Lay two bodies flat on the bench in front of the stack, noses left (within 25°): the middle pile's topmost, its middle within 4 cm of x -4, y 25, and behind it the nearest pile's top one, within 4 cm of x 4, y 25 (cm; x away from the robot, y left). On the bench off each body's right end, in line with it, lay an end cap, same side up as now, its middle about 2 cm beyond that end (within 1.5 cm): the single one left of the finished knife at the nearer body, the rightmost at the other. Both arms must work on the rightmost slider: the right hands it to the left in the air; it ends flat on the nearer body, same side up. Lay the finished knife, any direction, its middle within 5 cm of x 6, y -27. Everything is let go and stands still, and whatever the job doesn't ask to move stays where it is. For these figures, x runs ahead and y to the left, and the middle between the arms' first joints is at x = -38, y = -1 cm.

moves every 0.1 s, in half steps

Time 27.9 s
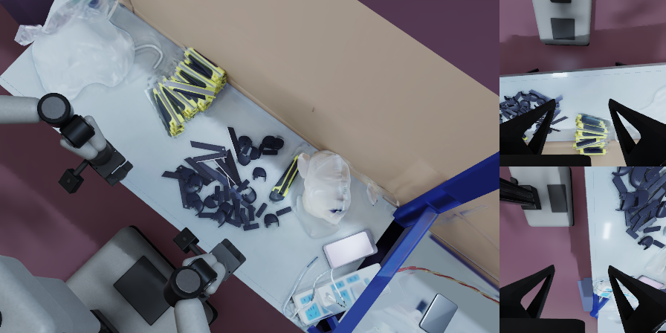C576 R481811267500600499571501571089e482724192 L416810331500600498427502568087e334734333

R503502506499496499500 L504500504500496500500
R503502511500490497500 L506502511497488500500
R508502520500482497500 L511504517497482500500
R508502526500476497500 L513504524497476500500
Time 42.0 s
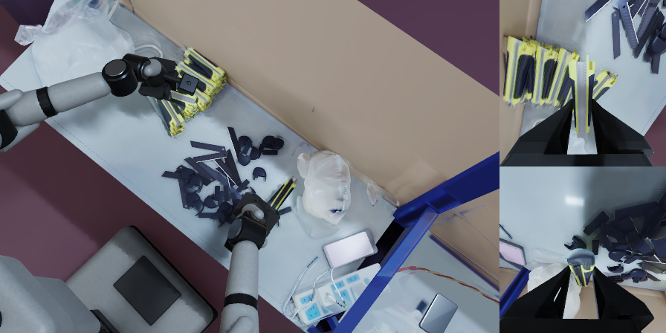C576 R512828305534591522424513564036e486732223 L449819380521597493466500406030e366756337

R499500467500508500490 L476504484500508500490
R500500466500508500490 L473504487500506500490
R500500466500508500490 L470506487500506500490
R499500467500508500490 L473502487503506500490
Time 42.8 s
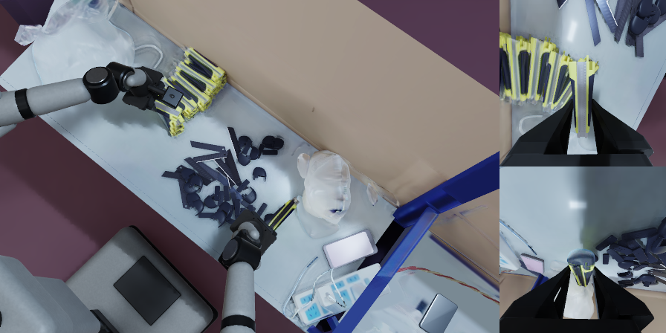C576 R511829293537591518431513572036e486729214 L439820373520597489457499410030e354754337

R500500469500506500490 L476506487501506499490
R503500466500508500490 L476502490503506500490
R502500467500508500490 L477502489503506500490
R502500467500508500490 L476502490503506497490
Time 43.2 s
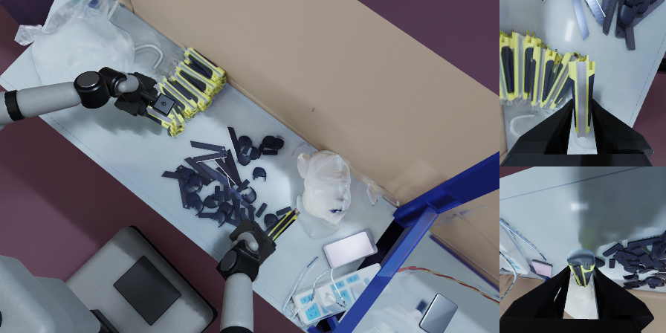C576 R511829287537591517435513575036e486727210 L435821369519597488452499412030e349752336

R502500467500508500490 L477504489501506499490
R500498472 L477502494503506500490
R500500475500506500490 L480500494504506499490
R500502475500506500490 L479502490503506497490
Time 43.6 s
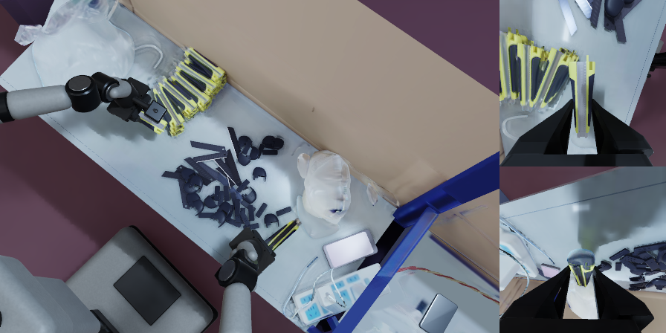C576 R511829282538591515438513578036e485726206 L430822366518598487448499415030e344750335

R499504473499506499490 L476506490501506499490
R499506470499508499490 L476504493501506499490
R500506472500508500490 L480502491503506497490
R500506472500508500490 L479502490504506499490
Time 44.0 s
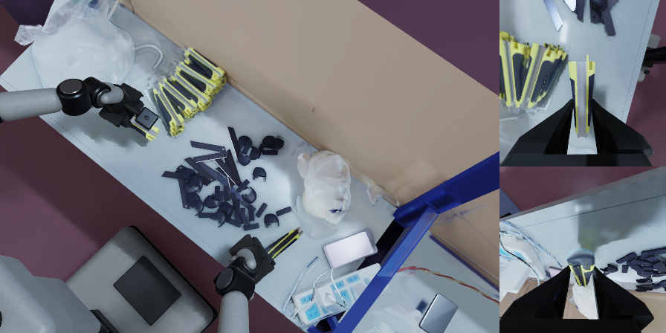C576 R511829277540591513442513581036e485725203 L425823363517597486444498417030e340748334

R499508470499506501490 L477504489504508499490
R496506479 L483502494503506497490
R497510489 L483506494501504499490
R497516494 L483506494503506497490
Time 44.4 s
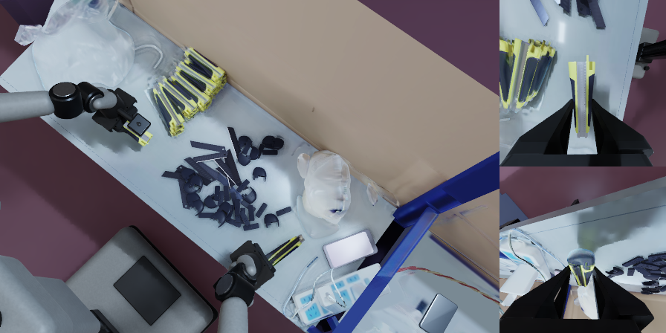C576 R511830274540591512444514582036e484724202 L421824360517597485440498420030e336745334

R496520496 L482506490503508497490
R496520496 L477508489503506500490
R499518496 L479506487503506500490
R499518499 L480508486501508499490
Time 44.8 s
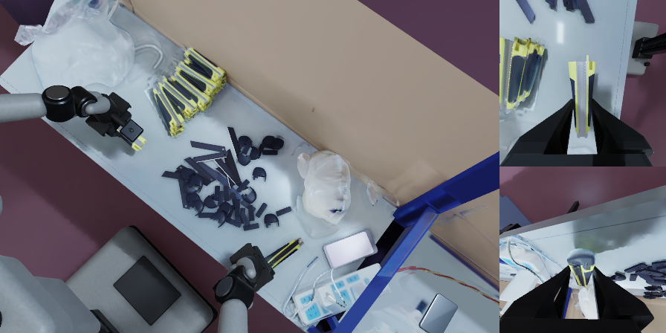C576 R511833272540591511445514582036e484726202 L417825358516598486436499423030e333742333

R499520499 L477510486501508499490
R497516500 L482510490
R496512501 L485512487501506499490
R497510503 L486514486500506497490
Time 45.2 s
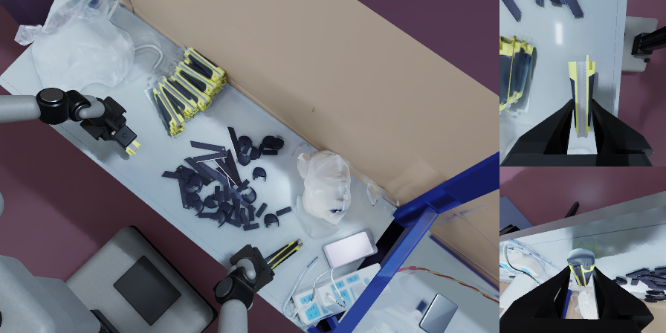C576 R511836272539591511445514582036e485727202 L414827356516598485433500426030e331739332

R499512501 L482518484501506499490
R499512501 L482516487501506499490
R497512503 L485512487501506499490
R497510503 L486512491
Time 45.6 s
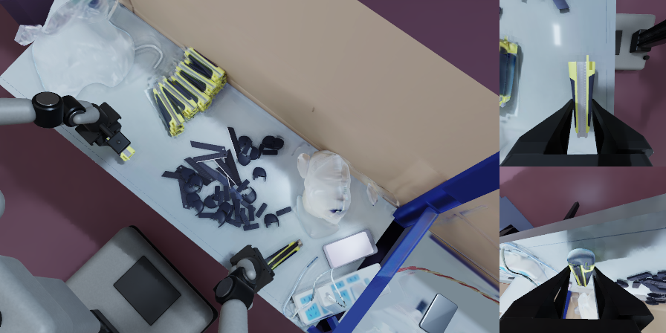C576 R511837272540591511445514582036e485728203 L410830353516598485431500428030e330737331

R497510503 L489512491501504499490
R499506501 L494514494
R499504501 L499514499
R497504503 L500516500
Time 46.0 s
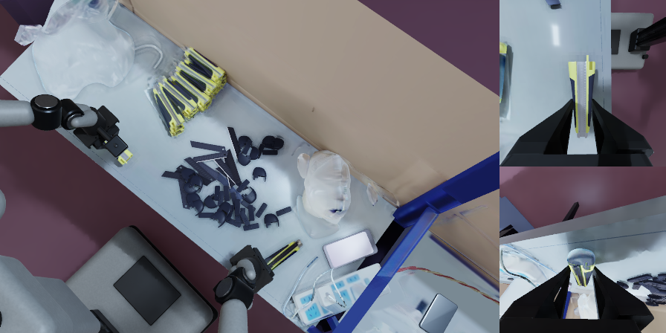C576 R511838272539591511445514582036e485729203 L409832351515597484430499429030e329737331

R500502503 L501516501
L501516501
R499502501 L501514504
R497502503 L500514503
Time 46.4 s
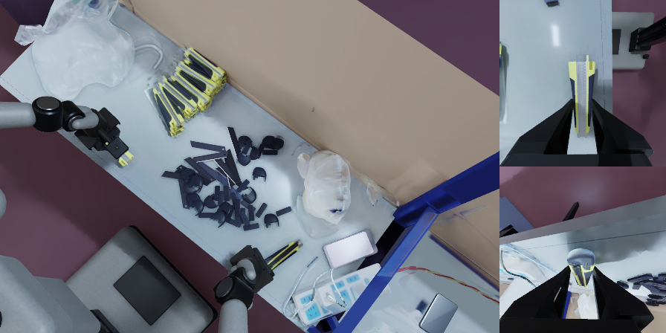C576 R511838272540591511445514582036e485729203 L409833351516597484430499429030e329739331

R497504503 L500514503
R499502501 L500514503
R497502503 L501512504
R497502503 L501512504
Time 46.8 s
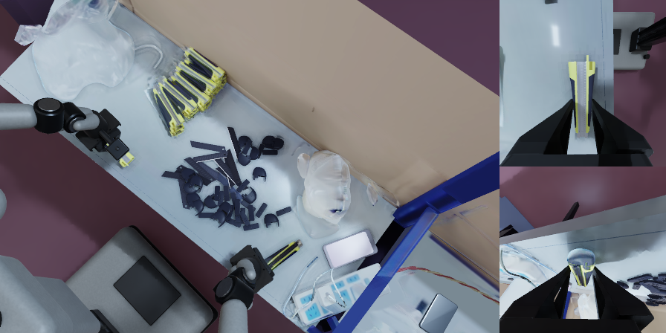C576 R511838272540591511445514582036e485729203 L409835351516597483430499429030e329740331

R499504501 L499514504
R497504503 L500514503
R499502501 L503514503
R499502501 L501514504
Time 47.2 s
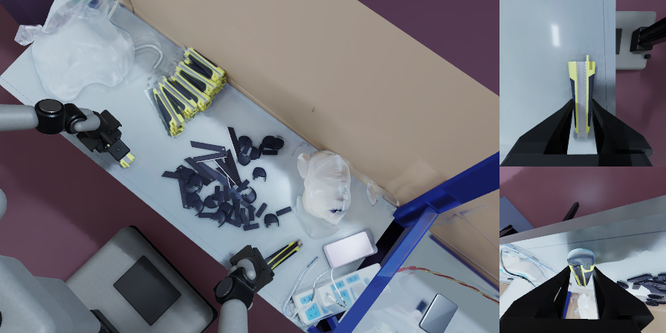C576 R511838272539591511445514582036e485729203 L409837351516597484430499429030e330742331

L499510504
R499504501 L500506503
R497502503 L501504504
L501504504
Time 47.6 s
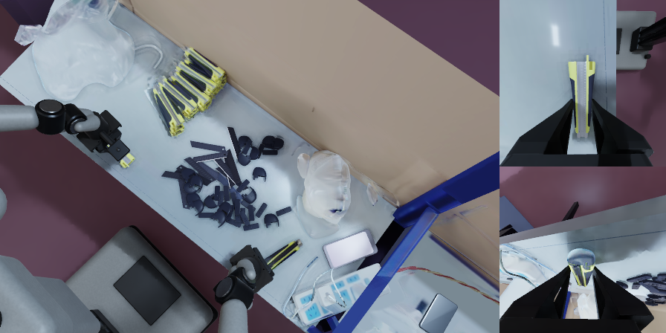C576 R511838272539591512445514582036e485729203 L409838351516597483430499429030e330742331

L501504504
L501504504
L501504504
L500504503
hold
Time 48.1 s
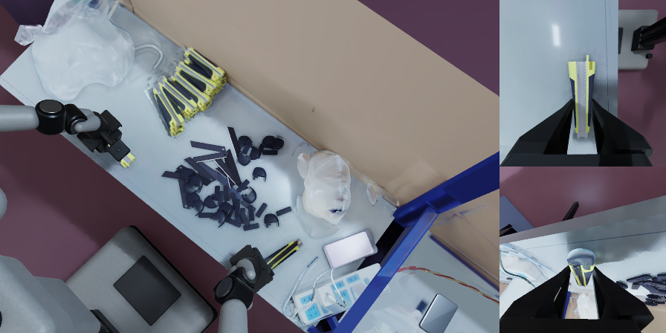C576 R510838272540591512444514582036e485729203 L409838351516597484429500429030e330742331

hold
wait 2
R500502500500502500517 L499502501500500500517
R500500500500502500517 L499502501500500500517
R503500500500502500516 L499502501500500500515
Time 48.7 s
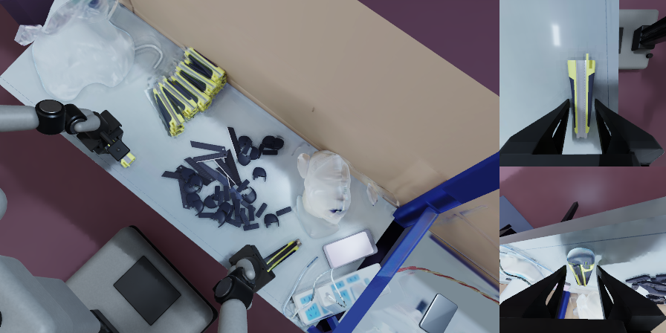C576 R510838272539591512444513582050e485729203 L409839351516597484429500429042e330742331

L503498500500500500505
L503496500
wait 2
R501488499 L500484500
R500476500 L500472500
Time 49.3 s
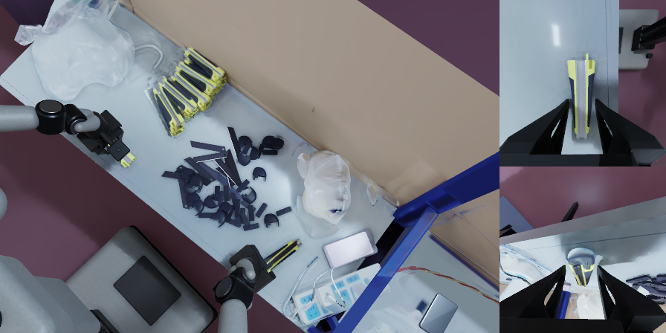C576 R510838272539591512444513582051e485729203 L408838351516597484429500429043e330742331

R500480497 L500476500
R503482497500502500500 L504474499
R501486493500506500500 L501470496500502503500
R500484494501508501500 L503464497
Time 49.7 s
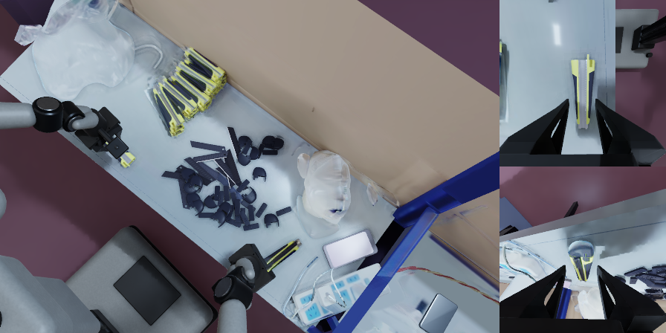C576 R510835272539591512446512583051e484727202 L409833352516598486429501430043e329738331

R503484497501508501500 L501464496501504501500
R506484497500510500500 L497466494
R504482499501510501500 L497466494500502503500
R503482503501506501500 L499472496
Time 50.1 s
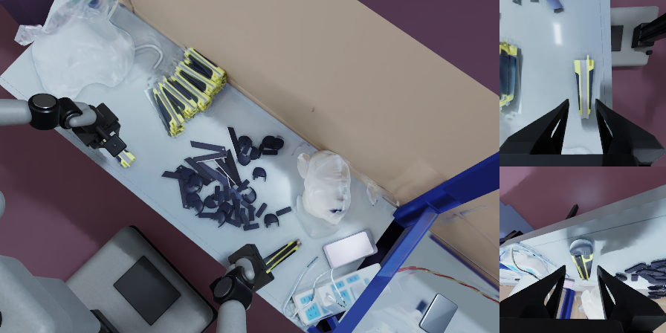C576 R509833272538592510450511586051e484726201 L409827353515598488428503431043e329734331

R507484501503508500500 L509478497500504503500
R504488499503512500500 L517482500500504506500
R504488499501512501500 L525480506501506504500
R503488500501512501500 L533478504503506500500e516504507
